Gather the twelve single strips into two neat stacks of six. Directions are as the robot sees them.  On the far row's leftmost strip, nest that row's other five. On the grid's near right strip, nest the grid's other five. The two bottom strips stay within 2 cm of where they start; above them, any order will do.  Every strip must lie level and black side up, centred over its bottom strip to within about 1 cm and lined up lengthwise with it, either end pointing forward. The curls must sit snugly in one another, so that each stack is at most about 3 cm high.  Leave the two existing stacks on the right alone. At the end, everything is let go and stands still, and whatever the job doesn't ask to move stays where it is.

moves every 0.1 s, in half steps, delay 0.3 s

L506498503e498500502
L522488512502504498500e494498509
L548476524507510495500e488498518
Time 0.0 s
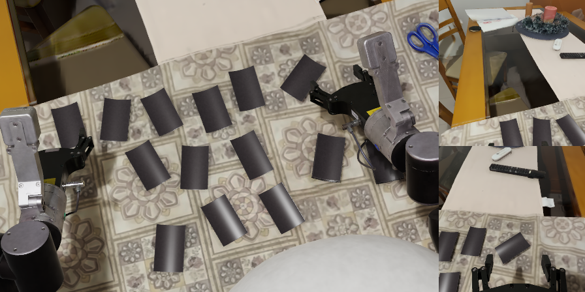C572 R546738356467558575592503538070e601729241 L435735328491557581599499512069e437725202

L571466532512514492500e482496527
L591460534510518492500e477492536
L606458531510520490500e471488545
L615456527508522489500e466484550
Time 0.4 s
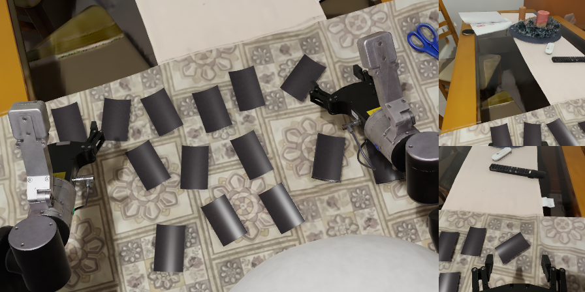C572 R546738356467558575592503538070e601729241 L442732331496555584600495508069e436724205

L622466514504522489500e465480554
L622474503500522490500e463474556
L616492488493522493500e460470557
L605506476489518496500e460464557
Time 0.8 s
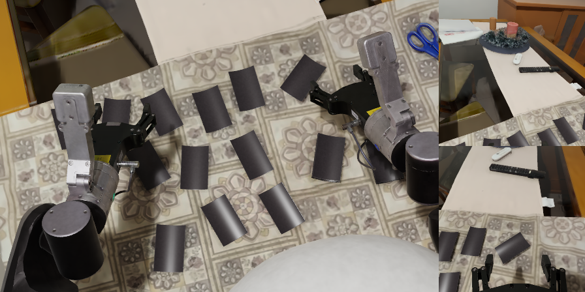C572 R546738356467558575592503538070e601729241 L465724336513550586599486493069e430722213

L589528460482516499500e459458553
L570546446475514501500e460454549
L545560437470508506500e463452546
L520570430467504512500e465450542
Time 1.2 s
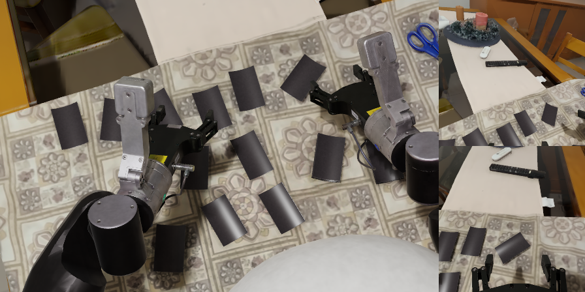C572 R546738356467558575592503538070e601729241 L488725333528555579596478481069e422716224

L499578424464502517500e466448538
L475580420463498521500e469448533
L458574421465496522500e471450525
L446566422467494522500e474454519
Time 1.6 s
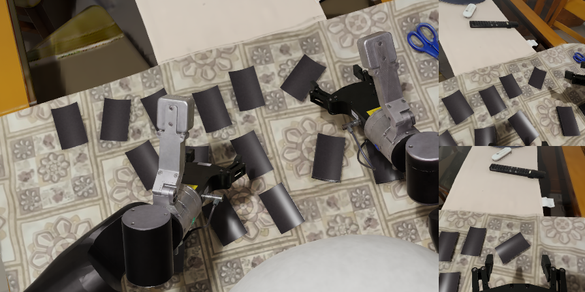C572 R546738356467558575592503538070e601729241 L496739318528573562596478482069e415706233

L439556425469492524500e478458516
L442544432471492523500e483464513
L450532445478492518500e486470509
L459522461485494513500e489478504
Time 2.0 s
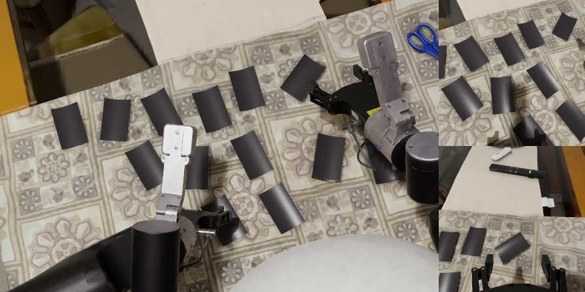C572 R546738356467558575592503538070e601729241 L488754301514590541599489491069e409697238

L474512477490496508500e494486501
L489504492e498494502
L496500499
hold
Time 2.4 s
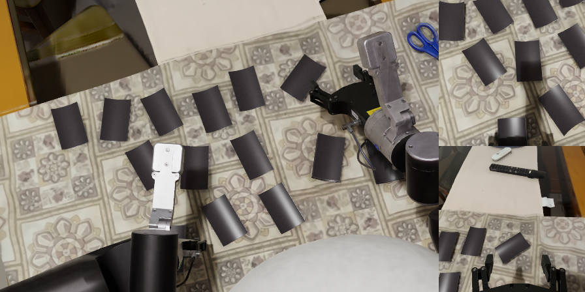C572 R546738356467558575592503538070e601729241 L479761290502596527600499496069e407691240

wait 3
L497516504500500502493
L497530507501500504493
L501538506499502504495
L503540507e505486525
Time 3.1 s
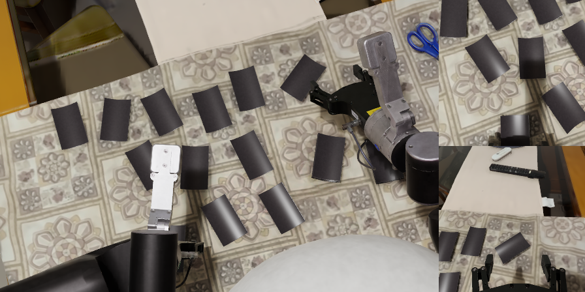C572 R546738356467558575592503538070e601729241 L478761290500597526600501497068e407691240

L501528504e501476529
L496512509
L501506504502500500474
L502506502500500500474
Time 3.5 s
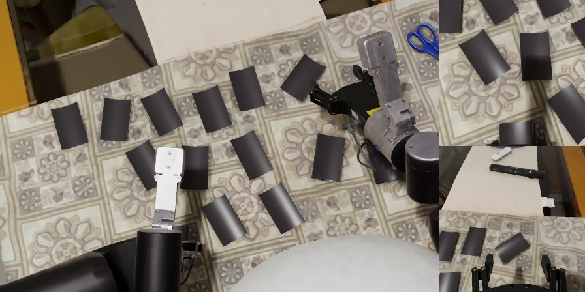C572 R546738356467558575592503538070e601729241 L478768291499597526600502497063e408691243

L496506497500500502483e499478518
L496506497500500502489e498472522
L497494504500500502489
L500482510498500502489
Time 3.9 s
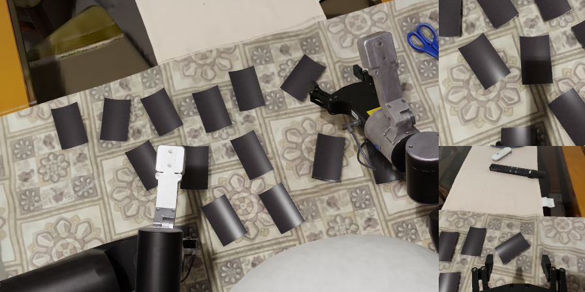C572 R546738356467558575592503538070e601729241 L478769292499596527600502497049e408689245

L511472537500500498490
L520470563e517470546
L516478554e518468544
L515484558
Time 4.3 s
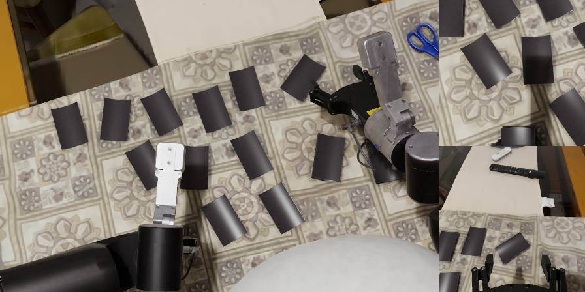C572 R546738356467558575592503538070e601729241 L478767294498597525600503497049e409685249

L520492563502500498490
L523492570
L522498565
L521500557502500498490
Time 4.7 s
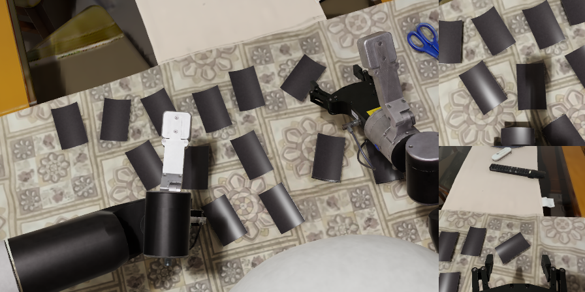C572 R546738356467558575592503538070e601729241 L481764305498596526600502498049e413681257

L517502548e523490527
L513502539e518490522
L508500524502502500490
L509504516
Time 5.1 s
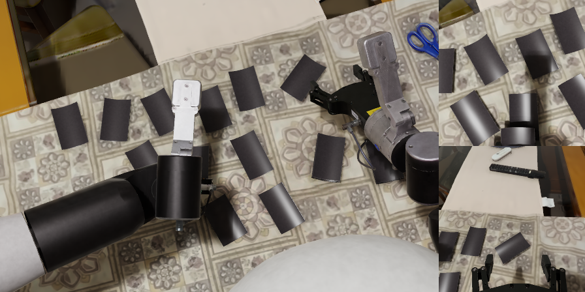C572 R546738356467558575592503538070e601729241 L484764317499596527600501498049e418681263

L509506518
L507506518
L508506514
L508506514500500498490
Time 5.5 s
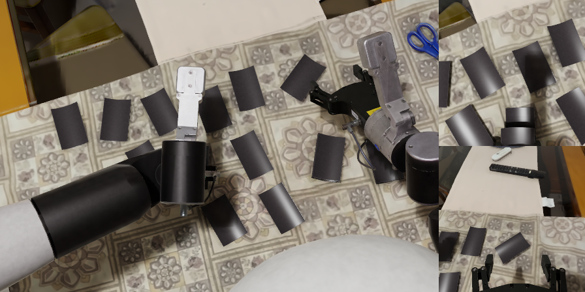C572 R546738356467558575592503538070e601729241 L486764322499596528600501498049e421680266

L508506512
L506506511
L506504509
L505502505
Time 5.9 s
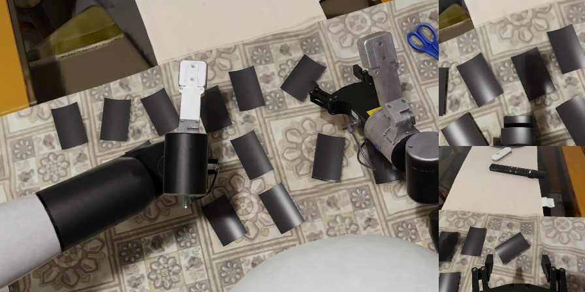C572 R546738356467558575592503538070e601729241 L487765325500596528600501498049e423680267

L506500501
L506500501
L504500501
hold
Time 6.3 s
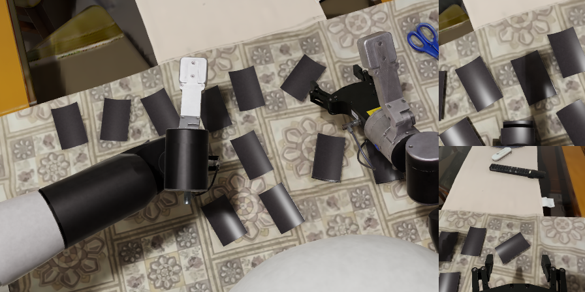C572 R546738356467558575592503538070e601729241 L487766327500596528600501498049e424680267

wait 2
L501504504
L500510510
L501510506502500500514
L500508502502500500513
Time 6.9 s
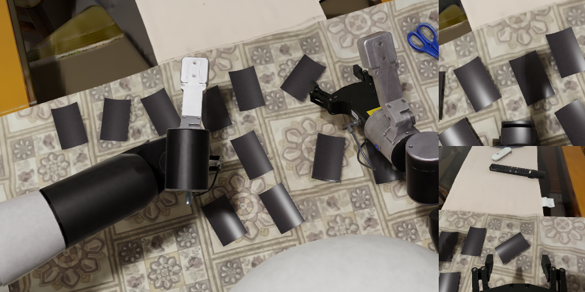C572 R546738356467558575592503538070e601729241 L487766327500596529600500498049e424681268

L500504498500500500509
L498498498
L487484502
L478472506504500501500
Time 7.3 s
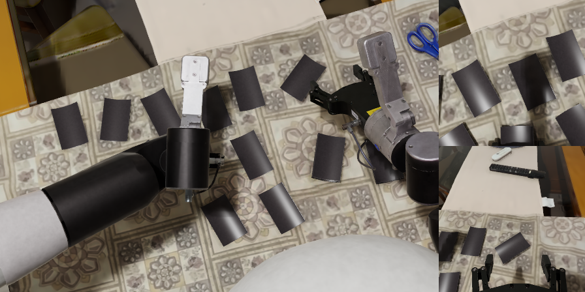C572 R546738356467558575592503538070e601729241 L487768328500596530600500498060e425681268

L455468520510500502500e470492478
L440472525512502502500e463492472
L446482518508500502500
L443486519509500504500
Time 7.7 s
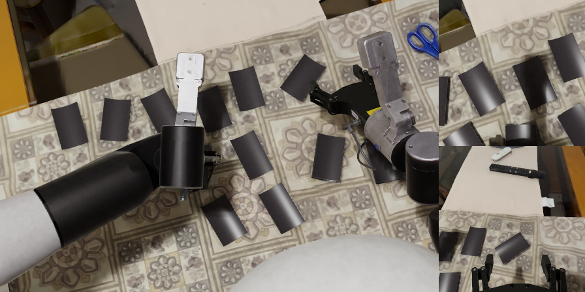C572 R546738356467558575592503538070e601729241 L484764329500595531600501497060e422680266

L438486527512500502500
L432490525512500502500
L435496522509500504500
L443500519507500503500
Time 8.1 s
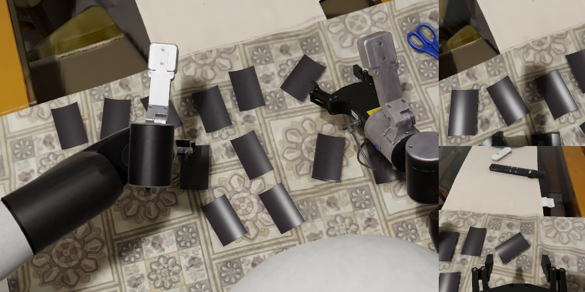C572 R546738356467558575592503538070e601729241 L473760334499592539600502496060e416678261

L451500519507500503500
L458500514507500503500
L472500507
L478504506
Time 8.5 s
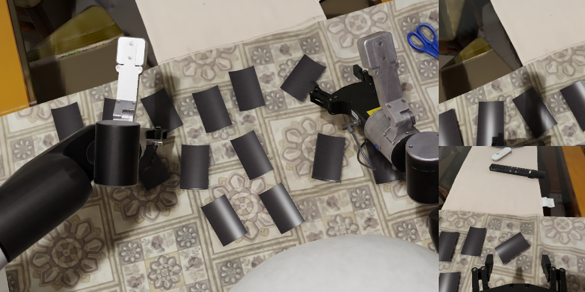C572 R546738356467558575592503538070e601729241 L462759339498589545600504496060e411676257

L480504510502500500500
L478504508504500501500
L480504506
L483506505
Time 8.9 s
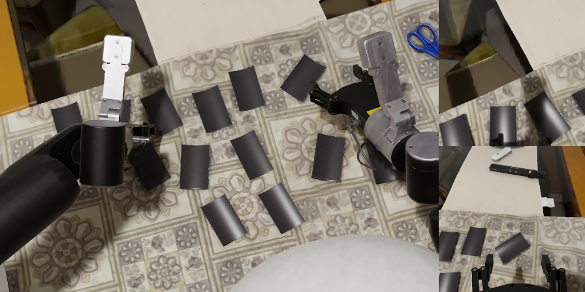C572 R546738356467558575592503538070e601729241 L457760342498588548600505495060e409676255

L483506505502498502500
L483506503
L487504502
L492504500
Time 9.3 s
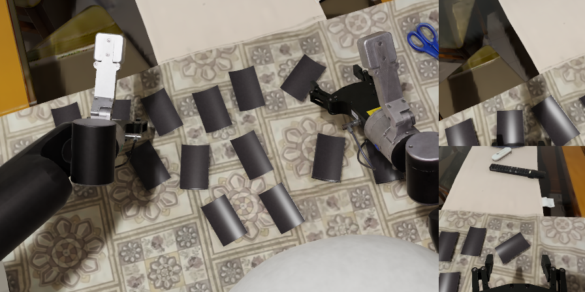C572 R546738356467558575592503538070e601729241 L454760343497587550600506495060e409676254

L494502499
L496502499
L496502499
hold
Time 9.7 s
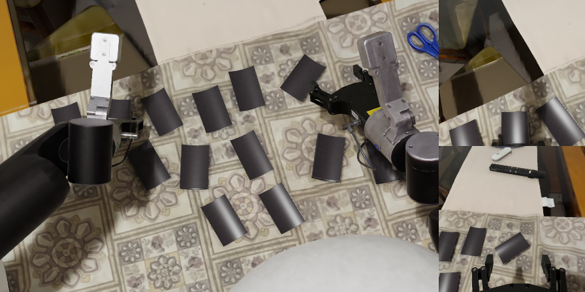C572 R546738356467558575592503538070e601729241 L452760344497587550600506496060e409676254

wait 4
L498514508502502500500
L497528516
L501538516
L503538517
L504528513
L503518507
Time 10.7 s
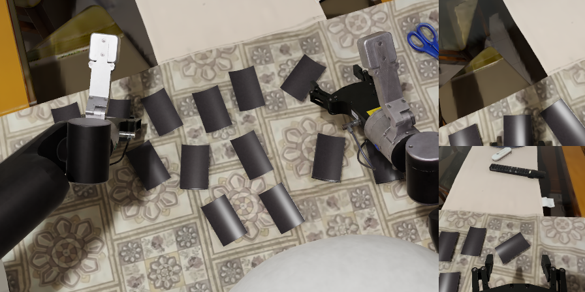C572 R546738356467558575592503538070e601729241 L451764346497586551600507495060e410677255

L504510503500500498476
L502508498500500500476
L499508496498500500485
L499508496498500500490
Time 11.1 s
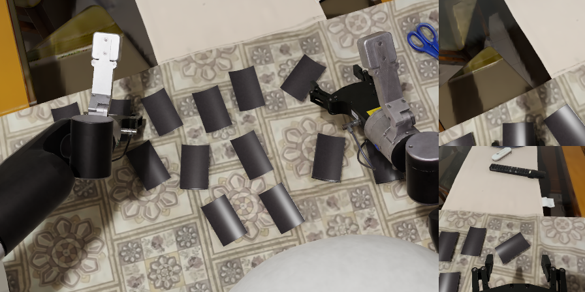C572 R546738356467558575592503538070e601729241 L451768349497586551600506495056e412679257

L493494493498498500490
L490480490498494500490
L468466486500482498490
L452458483503472496490
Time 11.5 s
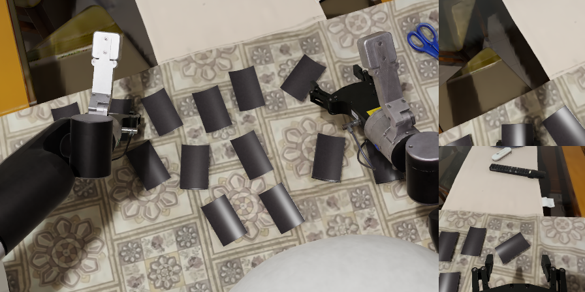C572 R546738356467558575592503538070e601729241 L451768349498586551600506495047e412679256

L446472483503470494490
L458486488503474494490
L466494487503480496490
L479498492500488498490
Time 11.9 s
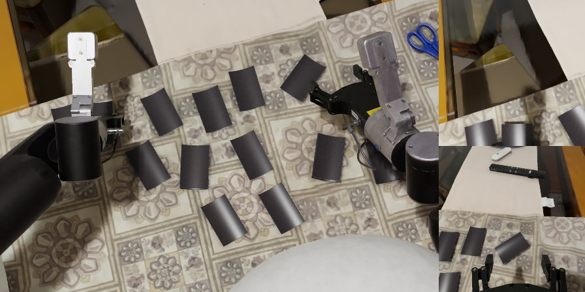C572 R546738356467558575592503538070e601729241 L443762345491586550599504510047e408677253

L483502495500490498490
L484506499500490498490
L482508497500490498490
L486506499500490498490
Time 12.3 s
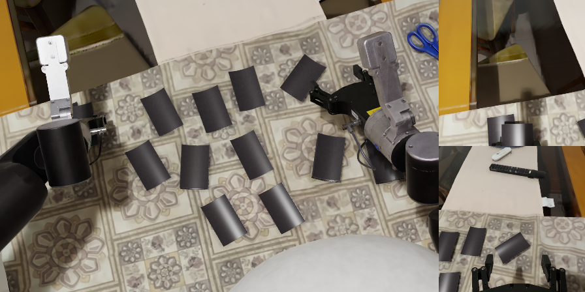C572 R546738356467558575592503538070e601729241 L437761343487586550598502522047e406677249

L486506497500492498490
L488506500500492498490
L488506500500492498490
L492504500
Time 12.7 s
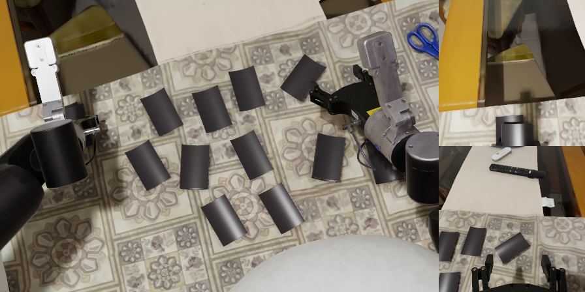C572 R546738356467558575592503538070e601729241 L433763343484586549596501528047e406677248

hold
hold
hold
hold
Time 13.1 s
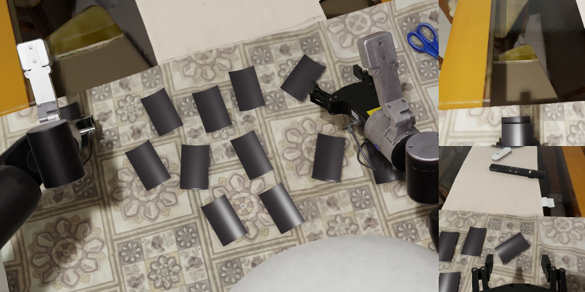C572 R546738356467558575592503538070e601729241 L431764343483586548595501531047e406678248

L496506509
L492512519
L497512514502500500514
L501508504500500500514
L504504501500500500510
L504498501
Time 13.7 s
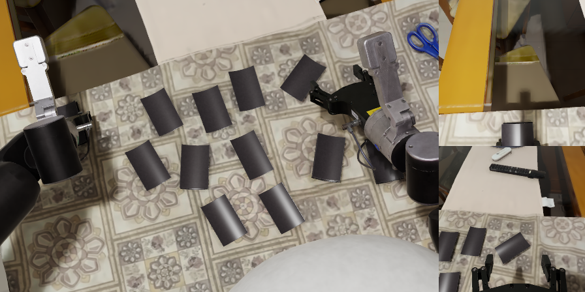C572 R546738356467558575592503538070e601729241 L430765345483586549595500533048e406678249

L518486500
L535476501500498500500
L558474505500496498500
L574480506500496498500
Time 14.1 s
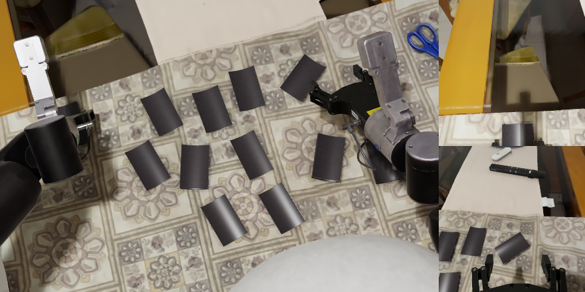C572 R546738356467558575592503538070e601729241 L430765345483586549594500533060e407679250

L577484505500496498500
L577488505500496498500
L579494503500496498500
L583496502500496498500
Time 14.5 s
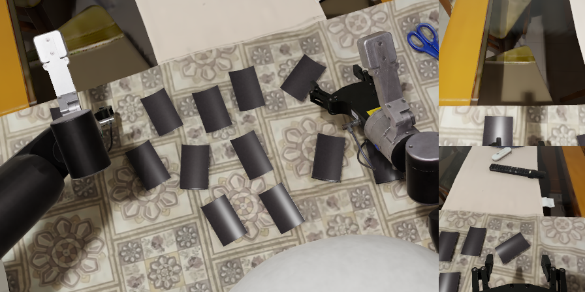C572 R546738356467558575592503538070e601729241 L440761346481586548593500537060e410680254

L555498501
L553500502498498500500
L555500503498494500500
L564500504500496498500
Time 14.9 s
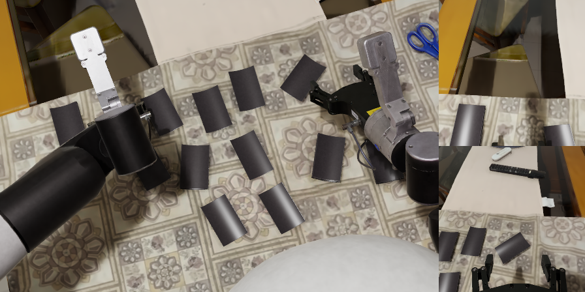C572 R546738356467558575592503538070e601729241 L454760346480586547591499541060e416682260

L548502503
L530502502e519490520
L522502502500498500500e517488518
L519500506
